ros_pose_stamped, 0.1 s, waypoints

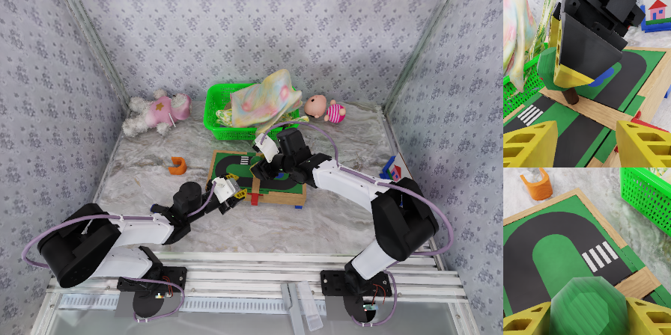R 335 -7 144, 44 65 -62, 83 -56 -1, 42. L 255 45 139, 63 -76 -19, -77 -57 -28, 40. Camera -171 -8 869, 56 2 -83, 3 -100 -1
right_pose: {position: {x: 0.3350, y: -0.0072, z: 0.1443}, orientation: {x: -0.796, y: -0.418, z: -0.385, w: 0.209}}
right_gripper: {position: 0.0421}
left_pose: {position: {x: 0.2546, y: 0.0455, z: 0.1389}, orientation: {x: 0.644, y: -0.426, z: 0.608, w: 0.185}}
left_gripper: {position: 0.0400}

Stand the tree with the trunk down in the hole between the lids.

right_pose: {position: {x: 0.3340, y: -0.0072, z: 0.1332}, orientation: {x: -0.794, y: -0.415, z: -0.390, w: 0.210}}
right_gripper: {position: 0.0000}
left_pose: {position: {x: 0.2545, y: 0.0455, z: 0.1393}, orientation: {x: 0.646, y: -0.424, z: 0.607, w: 0.187}}
left_gripper: {position: 0.0396}
